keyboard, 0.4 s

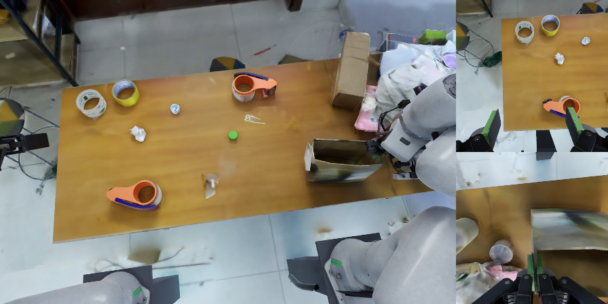R 422 786 273, 2 100 -2, -100 2 -7, 4. L -417 560 220, -6 89 45, 99 0 13, 88. Camera 956, 0 94 33, 100 0 0

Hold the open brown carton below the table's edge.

R> d1 r20 w1 x4
